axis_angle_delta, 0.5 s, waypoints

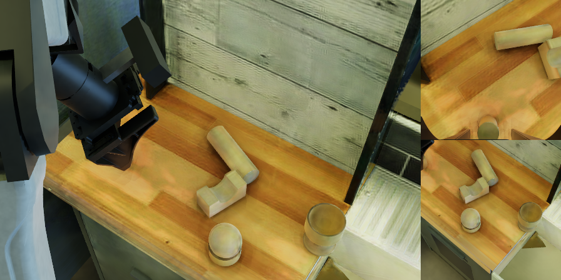R 324 229 33, 40 -30 -86, -58 -81 1, 55. Camera 16 -131 633, 51 34 -79, 56 -83 0

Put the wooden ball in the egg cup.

position: 0.1 -0.2 4.4; rotation: 0.72 0.56 0.41 0.2; gripper: 5.5
